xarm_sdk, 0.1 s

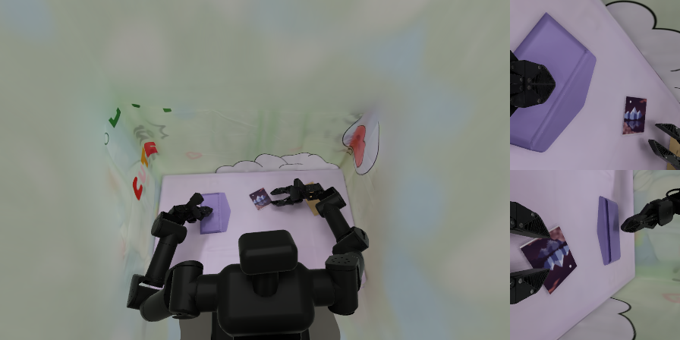R 495 -79 44, 7 88 -48, 100 -8 -1, 45. L 427 242 51, 37 -53 -76, -82 -58 0, 0. Camera -93 30 1410, 48 -1 -88, -3 -100 0
right.set_servo_cartesian([495.3, -78.6, 44.4, -179.0, -61.5, 84.4])
right.set_gripper_position(354)
left.set_servo_cartesian([426.5, 241.7, 51.2, 179.9, -40.3, -54.7])
left.set_gripper_position(0)

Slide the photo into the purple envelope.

right.set_servo_cartesian([496.9, -75.1, 42.2, -179.4, -62.0, 87.5])
right.set_gripper_position(347)
left.set_servo_cartesian([428.5, 240.7, 47.8, 179.9, -39.9, -55.8])
